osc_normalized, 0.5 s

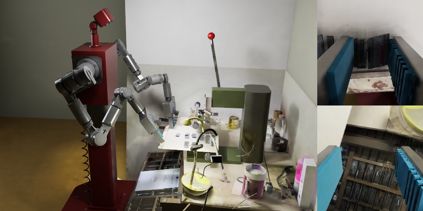R 374 -221 91, 54 12 -83, 20 -98 -1, 41. L 409 119 17, 14 -2 -99, -14 -99 0, 26. Camera 522 -1776 837, -10 93 -34, 99 10 0

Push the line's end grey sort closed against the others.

[0.000, 0.000, 0.000, 0.000, 0.000, 0.000, -0.09, -0.003, 0.003, 0.028, 0.000, 0.000, 0.000, 0.10]
